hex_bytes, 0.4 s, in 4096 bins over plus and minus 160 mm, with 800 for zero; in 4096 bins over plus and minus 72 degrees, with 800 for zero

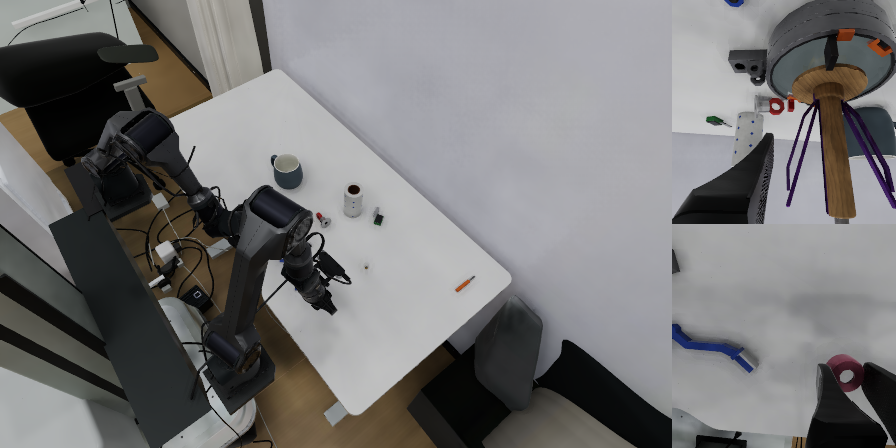R -41 1027 441, 14 98 17, 69 3 -72, 26. L -172 988 661, 42 71 56, -80 1 60, 97. Camera 1095, 0 84 55, 100 0 0

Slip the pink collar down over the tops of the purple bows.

97570968782B8257E9FFF8017F87FC8067FB81302C
